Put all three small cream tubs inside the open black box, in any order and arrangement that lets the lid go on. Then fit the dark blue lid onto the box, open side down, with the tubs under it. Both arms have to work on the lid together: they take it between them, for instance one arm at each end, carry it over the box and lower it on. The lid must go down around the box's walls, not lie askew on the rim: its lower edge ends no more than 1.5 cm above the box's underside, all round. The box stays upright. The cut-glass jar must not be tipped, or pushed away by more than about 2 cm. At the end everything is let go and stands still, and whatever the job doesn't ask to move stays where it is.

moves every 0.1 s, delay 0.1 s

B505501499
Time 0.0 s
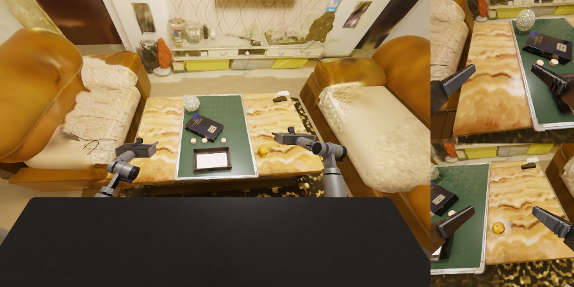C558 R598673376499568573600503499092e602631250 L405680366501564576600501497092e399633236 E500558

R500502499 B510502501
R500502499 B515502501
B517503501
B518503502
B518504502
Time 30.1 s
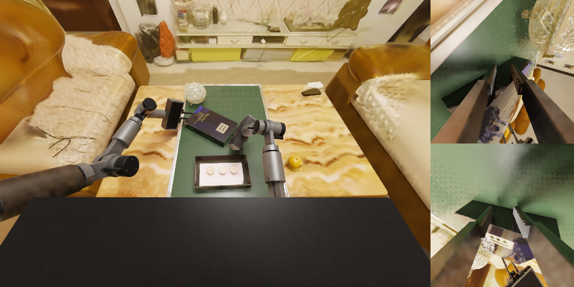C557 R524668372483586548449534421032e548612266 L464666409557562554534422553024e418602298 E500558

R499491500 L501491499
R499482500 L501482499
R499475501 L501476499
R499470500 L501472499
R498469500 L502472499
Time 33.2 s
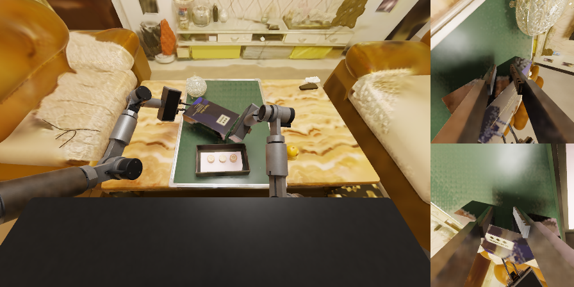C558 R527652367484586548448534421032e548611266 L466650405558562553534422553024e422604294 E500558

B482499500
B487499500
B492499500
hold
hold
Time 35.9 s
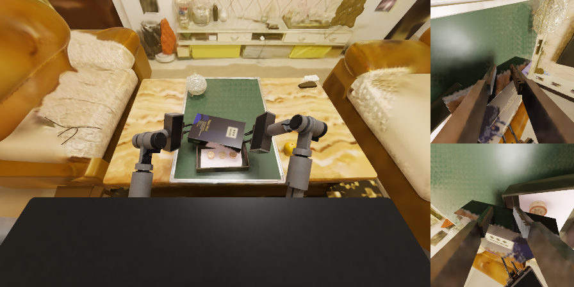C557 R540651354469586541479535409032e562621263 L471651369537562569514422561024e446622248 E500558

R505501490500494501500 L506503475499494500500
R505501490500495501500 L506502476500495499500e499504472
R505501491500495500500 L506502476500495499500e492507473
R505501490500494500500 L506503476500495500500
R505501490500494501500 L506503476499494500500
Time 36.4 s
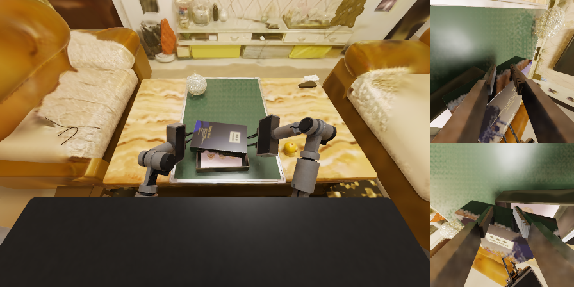C557 R544652349465586537489536407032e566623262 L473651356529562573508423563024e448623232 E500558

R504501491500494501500 L506502477499494499500e497501475
R504500491500495500500 L506501478500495499500e488505478
R503500491500495500500 L506501479500496500500
R503501492499496501500 L506501481500496500500
R503501493499496501500 L506502481500496500500e492502483
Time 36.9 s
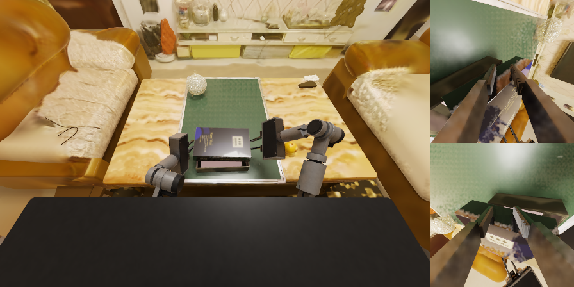C557 R546652344461586533498535406032e570624262 L475652345522562575501423564024e448621220 E500558

R502500494500497500500 L505501485500497499500e485507490
R501500495500497500500 L504501490500498499500
R500501496 L504501491500498500500
R501500496500498501500 L504500490e491504495
R500500497 L503500494e489506499
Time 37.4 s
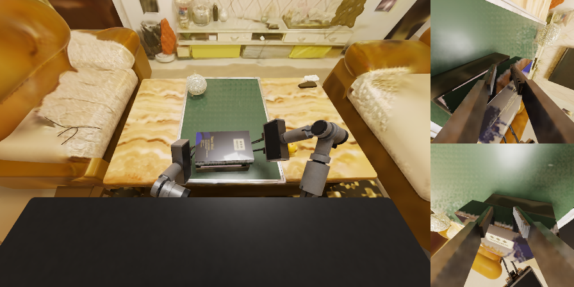C557 R548652342460586531503536407032e572625262 L477652339518563576498423564024e446621214 E500558

L503500499
L502500500
hold
L502500500
hold
L502499500
L502499500
R497503498495501503500 L500496500496500502500
R495505496491501505500 L499493500492501505500
R496504498494501504500 L501494501494501504500e503505523
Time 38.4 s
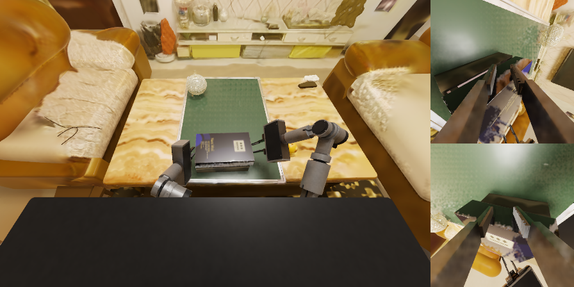C557 R547654341456586525502529404032e572624263 L476651338516568571501428569024e446622217 E500558

R498503500497501503500 L502497502497500501500e492509520
R499503500497500502500 L502499502497500500500
R499504500496500502500 L503500502497500501500
R496502500 L500500501e491507511
R493500499 L497500500e484510509
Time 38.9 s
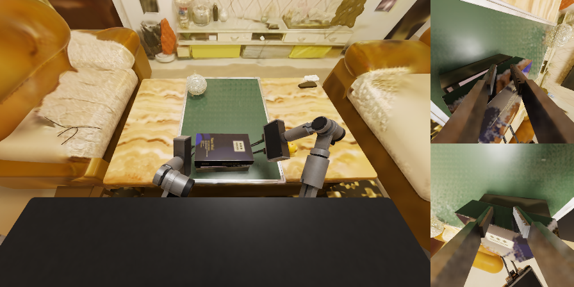C557 R547656341454586521500524403032e573623266 L476650338513572568502432573024e446623224 E500558

R494500499500500499500 L498503501501501498500
R497501500500500497500 L500507500501501497500
R498500499500500497500 L500508499500500496500
R498500499500500497500 L501508499500500496500
R499500498 L502504498e490505500
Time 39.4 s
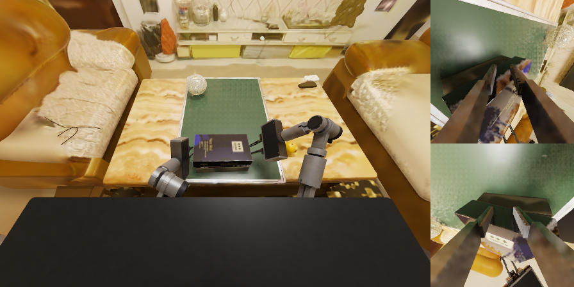C557 R545656341458588521502524403032e572623265 L474654338517571568500431572024e441626225 E500558

R499500496 L503501497e492504501
R499500495 L503500496
R500500495 L503500496
R499503496503500501500 L502503497503500499500
R499505498506500501500 L502505498506500499500
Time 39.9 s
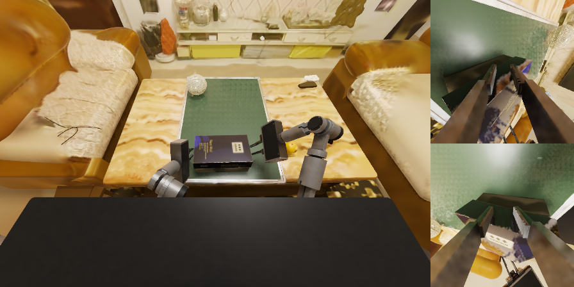C557 R546656339458588523502526404032e571624263 L475654337517570570499429571024e437627223 E500558

R499507498506500501500 L502507497506500500500
R498507497506500501500 L502506497506500500500
R498508498 L502508498504501500500
R499510499 L502510500
R499510499 L502510501
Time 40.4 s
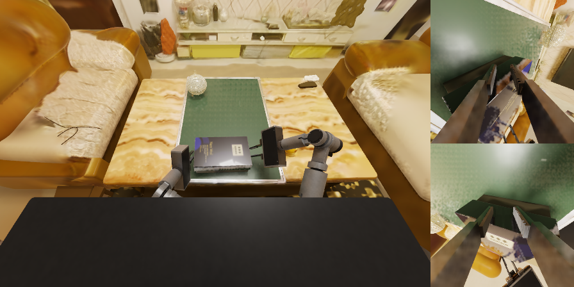C557 R546660339458585530502534406032e571627255 L475659336517564575500424565024e432628217 E500558

R498510500 L502510500e502499496
R499510500 L502510500e502499496
R499510500 L502510500
R498509499 L502508500
R498507499 L502507500
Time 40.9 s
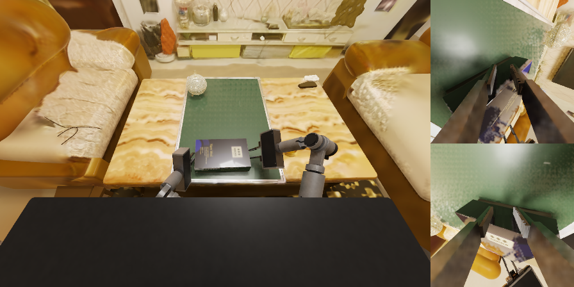C557 R546665339458585530502534406032e572627253 L475664336517564575500424565024e431628216 E500558

R499504500 L502503500
hold
hold
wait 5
R507500500 L493500500
R516500500 L484500500
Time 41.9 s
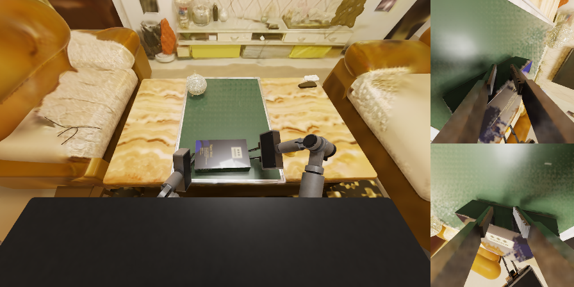C557 R546666339457585530502534406032e573627253 L475664336518564575500424565024e430628216 E500558

R521494500 L480494502
R522487501 L478486504
R522473501500500499540 L479472509500500500540
R521461501500500499540 L479462512500500500540
R517464502500500500540 L482464512500499499540
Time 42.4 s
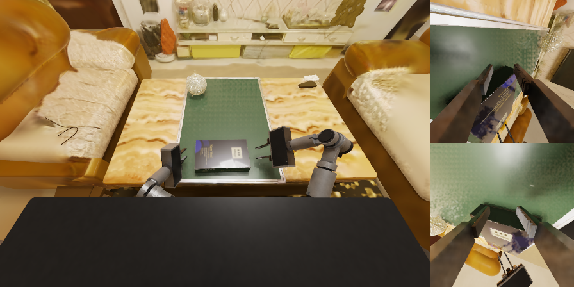C557 R556655338456585529503533406056e578627258 L464653339518564575500424565047e427630219 E500558

R514471501500500500536 L487471510500500500540e511501518
R508485501500501500523 L493484505500500500532e508500508
R502497501500500500510 L498496502500499499519
L500501500500500500506
hold
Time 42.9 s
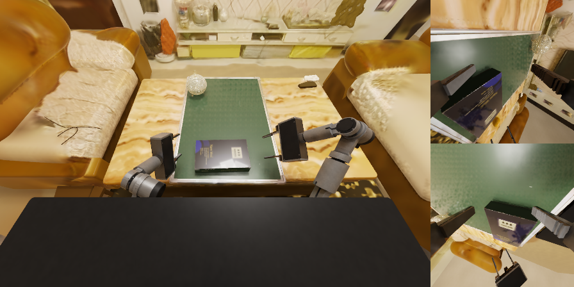C557 R560647339456585529502533406092e580625265 L460645342519564575499424565092e429630225 E500558

hold
hold
hold
hold
hold
